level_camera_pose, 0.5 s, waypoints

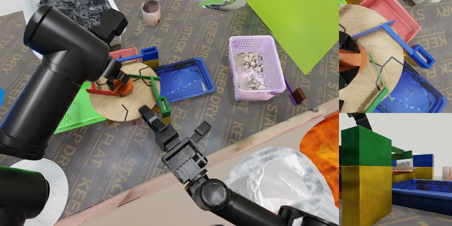R -83 645 325, -62 0 78, 0 100 0, 5. L -147 584 407, 21 93 31, 83 0 -55, 20. Camera 705, 0 90 44, 100 0 0
R479661331438500578500600500005 L463646352521593531583500445020

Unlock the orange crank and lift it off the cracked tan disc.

R483661327437500578500600500026 L463637350521593531584499445000
